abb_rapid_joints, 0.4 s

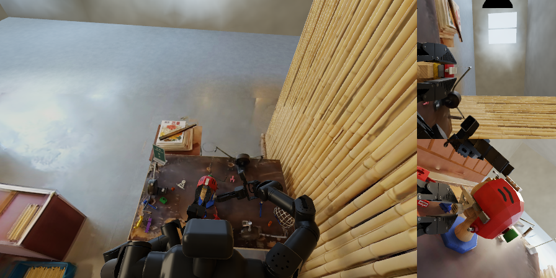R joints -69 -48 99 -77 -87 21 56, 432 -58 96, -16 91 -37, 71 -15 -69, 22. L joints -7 39 -55 -128 22 6 50, 438 19 225, 98 -22 -1, -22 -98 -1, 29. Camera -99 -3 1261, 66 1 -75, 5 -100 2
T_ROB_R: MoveAbsJ [-69.3,-48.0,98.8,-77.1,-87.0,20.5,56.3], vmax, fine, tool0;
T_ROB_R: g_MoveTo 22.4;
T_ROB_L: MoveAbsJ [-7.2,39.5,-55.4,-127.8,22.3,5.9,50.3], vmax, fine, tool0;
T_ROB_L: g_MoveTo 29.2;

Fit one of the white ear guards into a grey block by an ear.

T_ROB_R: MoveAbsJ [-69.5,-47.9,98.8,-77.1,-87.1,20.7,56.2], vmax, fine, tool0;
T_ROB_R: g_MoveTo 0.0;
T_ROB_L: g_MoveTo 30.2;
